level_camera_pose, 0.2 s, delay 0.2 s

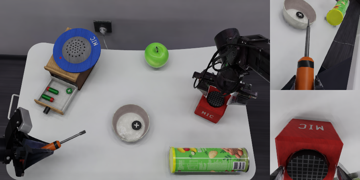R 251 773 350, 0 100 -2, 93 -1 -37, 63. L -207 740 191, 86 49 15, 41 -48 -77, 20. Camera 865, 2 90 43, 100 -2 0
R563693338500600498593499463063 L448685298586549515541452423020

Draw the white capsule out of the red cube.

R563694338501600498589498454064 L448685298586549515541452423000
